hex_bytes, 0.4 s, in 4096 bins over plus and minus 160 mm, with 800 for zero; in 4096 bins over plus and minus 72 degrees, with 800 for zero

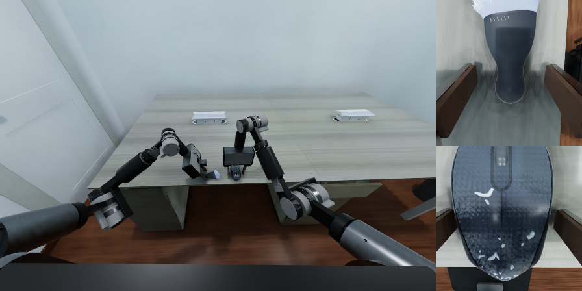R 93 607 471, 0 100 0, 100 0 3, 74. L -70 600 455, 42 90 4, 10 0 -99, 51. Base. Head 0 42. Camera 625, 0 66 75, 100 0 0

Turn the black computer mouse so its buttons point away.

7FB80D79C7FB7FA8010008218057AF7FE7FA8024BF800800800800800
